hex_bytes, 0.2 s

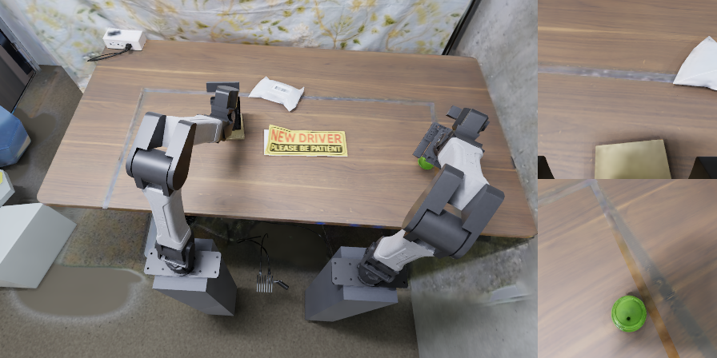R 482 768 464, 35 78 52, 83 0 -56, 66. L -123 816 642, -5 60 80, 100 1 5, 36. Camera 850, 1 88 47, 100 -1 0

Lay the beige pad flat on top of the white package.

80080080080080080015E7CF80381B7FE7F380A851
